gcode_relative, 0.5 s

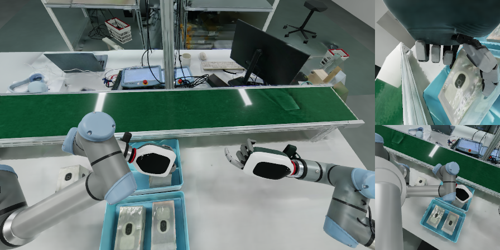R 439 -209 225, 62 53 -58, -6 77 64, 93, tips 38 55 200, 45 165 207, 32 113 125, 3 132 143, -23 143 118. L 410 111 130, 25 5 -97, 17 -99 0, 94, tips -29 59 201, -36 169 209, -19 114 125, -3 124 104, 16 127 84. Camera 152 28 825, 55 -3 -83, 3 -100 6

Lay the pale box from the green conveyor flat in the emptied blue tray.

T1 G91 G1 X0.0 Y0.0 Z0.0 A0.0 B0.0 C0.0 S95.7
T2 G91 G1 X0.1 Y-0.3 Z1.0 A-0.1 B0.1 C0.0 S53.2
T2 M100 (thumb) 2.5 6.2 0.0
T2 M100 (index) 2.2 -3.9 -0.6
